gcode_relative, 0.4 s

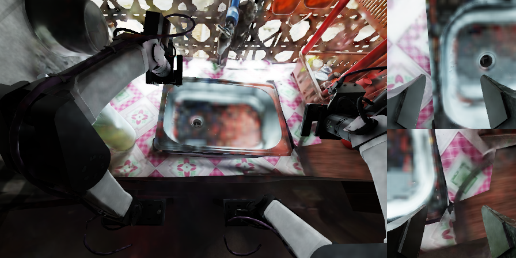R 267 -413 141, 65 -27 -71, -16 -96 23, 78. L 459 110 143, 60 -3 -80, -5 -100 0, 78. Camera 56 7 558, 43 0 -90, 1 -100 1

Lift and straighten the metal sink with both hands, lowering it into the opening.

T1 G91 G1 X-0.3 Y0.0 Z0.5 A0.2 B0.3 C0.0 S78.5
T2 G91 G1 X-0.3 Y-1.1 Z1.3 A0.0 B0.1 C0.2 S78.3
